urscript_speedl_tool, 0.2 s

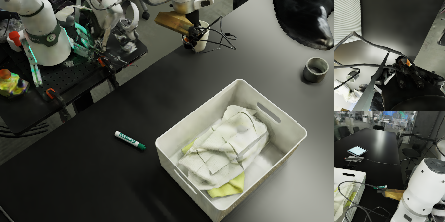R 97 949 922, 19 98 -2, -77 17 61, 8. Camera 1101, 0 84 55, 100 0 0

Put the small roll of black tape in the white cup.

speedl(in_tool([-0.226, 0.047, -0.059, 0.19, -0.13, -0.13]), a=5)
rq_move(254)
